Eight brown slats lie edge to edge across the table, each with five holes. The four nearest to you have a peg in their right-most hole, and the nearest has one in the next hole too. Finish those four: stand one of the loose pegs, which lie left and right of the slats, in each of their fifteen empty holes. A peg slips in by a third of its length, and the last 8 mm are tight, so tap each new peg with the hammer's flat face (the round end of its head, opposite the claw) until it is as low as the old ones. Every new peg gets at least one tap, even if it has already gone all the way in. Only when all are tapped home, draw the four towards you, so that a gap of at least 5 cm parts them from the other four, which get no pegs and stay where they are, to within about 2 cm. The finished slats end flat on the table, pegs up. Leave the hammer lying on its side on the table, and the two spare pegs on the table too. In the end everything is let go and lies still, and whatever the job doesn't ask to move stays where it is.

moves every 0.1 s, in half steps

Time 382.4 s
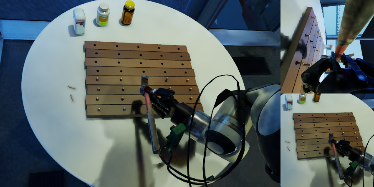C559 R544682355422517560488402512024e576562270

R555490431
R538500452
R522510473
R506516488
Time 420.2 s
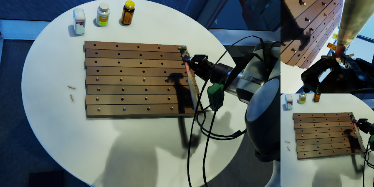C559 R581679392433542561448415502024e578569278

R566524568506498459490
R556526561506500465490
R560528567506498462490
R567530572505498458490
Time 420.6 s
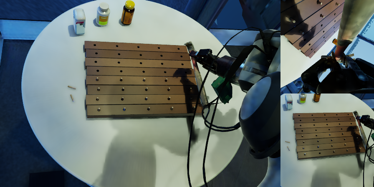C559 R588679399441551562434425499024e577570280

R558530564504498463490
R563528570506498462490
R568530574506498459490
R561530564506500465490
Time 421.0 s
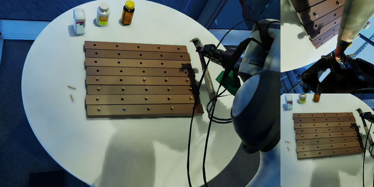C559 R597679406450559563421438496024e576573283

R563536570506500462490
R569542575506500459490
R560542567504500463490
R563550570506498462490
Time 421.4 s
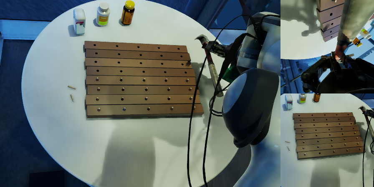C559 R604681413460565565412452494024e575577287

R568556574506498459490
R562556568506498462490
R563564570506500462490
R565570573507500461490
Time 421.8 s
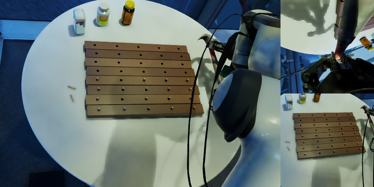C559 R612686420470569567406468491024e575584292

R559566565506500465490
R558568564506500465490
R558570564507500464490
R557568562507500467490
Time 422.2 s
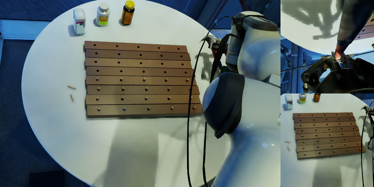C559 R619693426480571568402483490024e575593297

R551568559506500469490
R547564552506500472490
R541560549506500475490
R535556541505502481490
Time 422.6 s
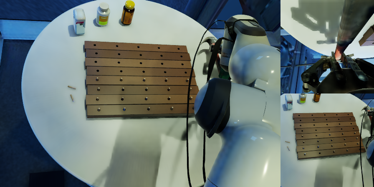C559 R624700431487571569401493488024e576602300

R529552536505502483490
R522548528504502486490
R517544522504502489490
R515538519503502490490
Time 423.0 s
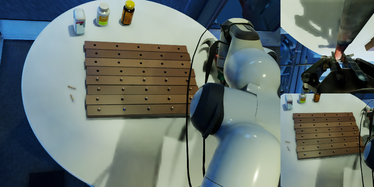C559 R626704433489571570401497488024e576608301

R512530516502502493490
R511530514502504493490
R513534513502504493490
R511532511502504493490
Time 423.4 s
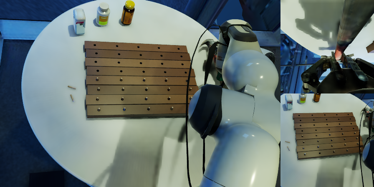C559 R626706433489571570401497488024e577610302

R511534511502504493490
R510534513502504493490
R509534511503504495490
R509534511503502495490
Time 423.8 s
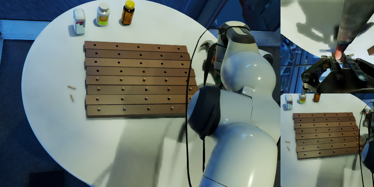C559 R626709433490571570401498488024e577612302

R509530511503504495490
R510524513503504495490
R510520513503504495490
R509518511503504495490
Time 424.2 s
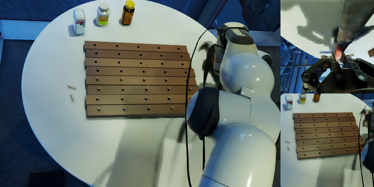C559 R626710433490571570401498487024e577614302

R509518511502504496490
R509518511502504496490
R506518508
R503514508
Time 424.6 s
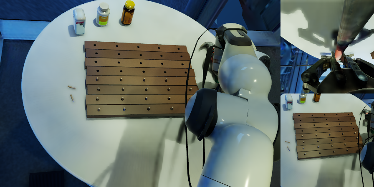C559 R627711434492571570401500488024e577616303

R502508506
R499500506
hold
hold
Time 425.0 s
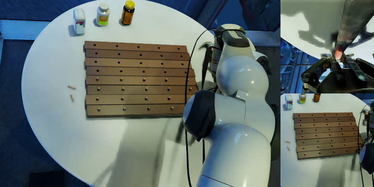C559 R628712435493571570401501489024e577618303

hold
hold
hold
hold
hold
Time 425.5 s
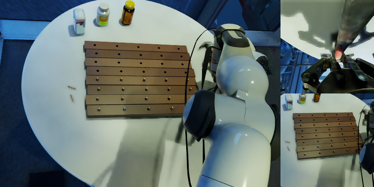C559 R627712435492571570401500489024e577618303

hold
hold
R500498497500500500525
R500498497500500500525
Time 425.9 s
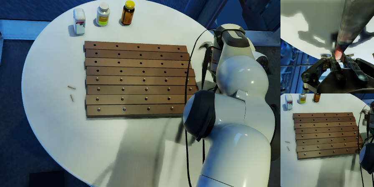C559 R627712435493571570401500489027e577618303

R500500497500500500525
R499500496500500500517
R499500496500498500508
R499502496
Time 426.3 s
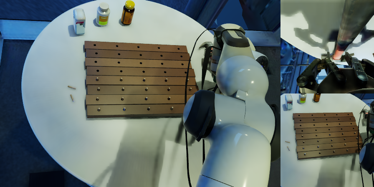C559 R628712435493570571401500490048e577618303

R499502496
R499502496
R498502497
R498500497
R498500497
R498500497
R498500497
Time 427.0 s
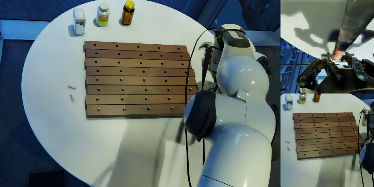C559 R628712435493570571401501489048e577617303

hold
hold
hold
hold
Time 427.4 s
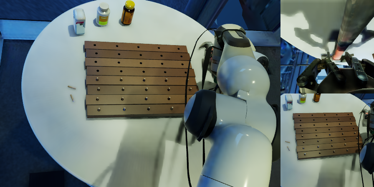C559 R628712435493571570401501489048e577617303

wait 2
R498478501
R498456501
R497428500
R498410497496498501500
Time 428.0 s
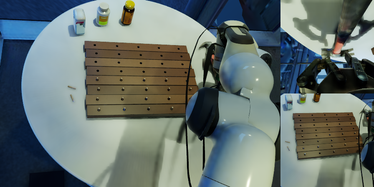C559 R628706436492569572401501488048e577613302

R489416489487490500500
R481428479479484499500
R459458461469478496500
R439480446464476493500
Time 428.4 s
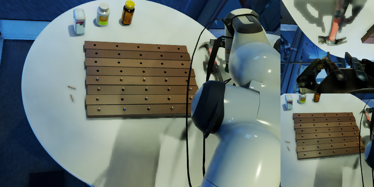C559 R624694434484574565403500477048e575604301

R447496452468484492500
R440502450470486491478
R437504446471486490478
R433504441470484488481
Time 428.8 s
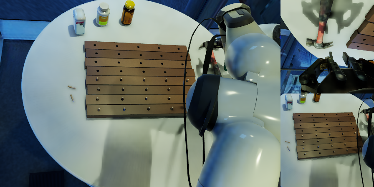C559 R613694427480583553406500466031e569596300

R428500437470484488491
R425496437469484486500
R428494437470486485500
R428494437469488484500
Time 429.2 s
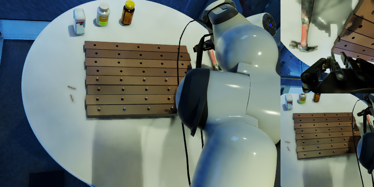C559 R601695419479590539411499455026e562590299

R429494439470490481500
R430492441470490481500
R431492442470494481500
R433490444470500478500
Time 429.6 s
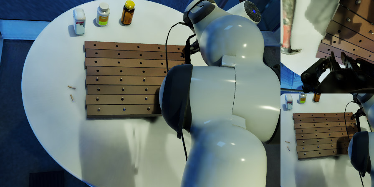C559 R588695410483596523414498448026e553584297

R452490456477504480500
R453488460480508480500
R455488462478510482500
R457488462481516482500
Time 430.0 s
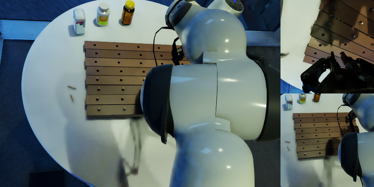C559 R578696403489599512414497449026e544581295

R456486466482520484500
R455486469485524484500
R455484469488524484500
R454484470490528485500
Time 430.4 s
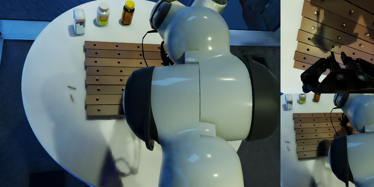C559 R569696396494600504410496457026e537579292

R452484469492530486500
R450488468493532488500
R450490468496532488500
R452494472497532490500
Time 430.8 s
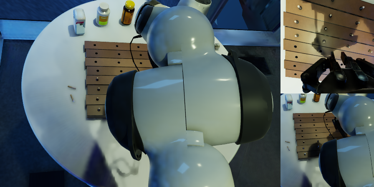C559 R559697389496600499405496469026e531576289

R459496477500530490500
R473494488503526490500
R482496499505522491500
R488496507507520489500
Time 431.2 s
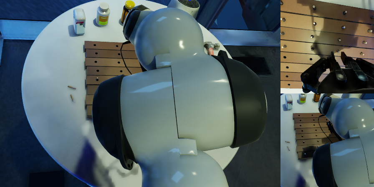C559 R552699383496600495403495478026e527574286

R491496512510518490500
R494494518510516490500
R496492521510514490500
R497492525511514491500
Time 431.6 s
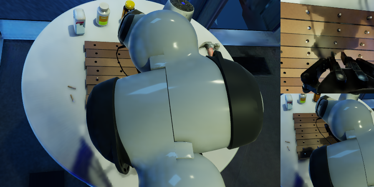C559 R549701380497600495402496482026e526574285

R498494527511512491500
R498494527511512491500
R500494528511512494500
R502492532511510494500
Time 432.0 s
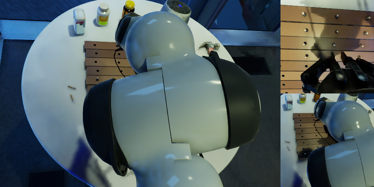C559 R548703379497600495401496484026e525574285

R504490535512510493500
R506488536512508493500
R506488536511508491500
R506486536509508493500
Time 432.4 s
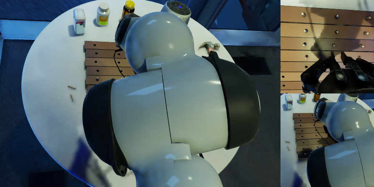C559 R548703379497600495401497485026e525574285

R506486536509508493500
R505488532508506494500
R504492525506504495500
R504498518
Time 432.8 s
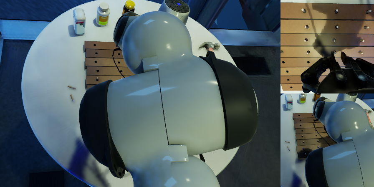C559 R548701383499600499401499488026e524574284

R503502510
R504506505
R505508503
R504508502
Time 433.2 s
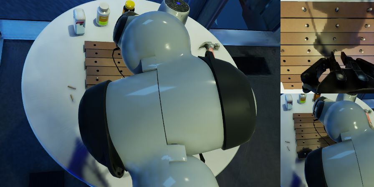C559 R549701383500600500401500489026e523574284

R501506502
hold
hold
hold
